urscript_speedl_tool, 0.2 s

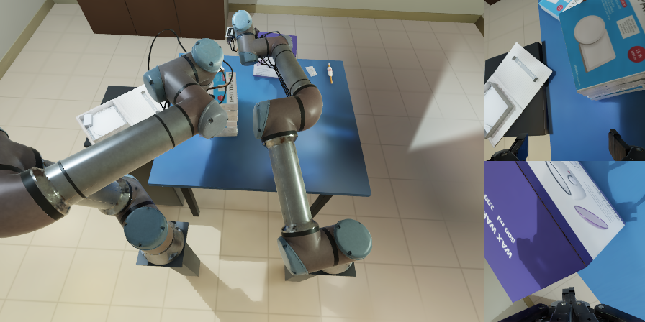R 60 838 1147, 16 78 61, -65 55 -53, 0. L -175 682 613, -34 89 30, 91 39 -14, 88. Camera 986, 2 87 49, 100 -2 0

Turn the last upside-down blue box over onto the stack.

speedl(in_tool([0.018, -0.022, 0.005, 0.00, 0.00, 0.00]), a=5) # right
rq_move(255) # right
speedl(in_tool([0.000, 0.000, 0.000, 0.00, 0.00, 0.00]), a=5) # left
rq_move(1) # left
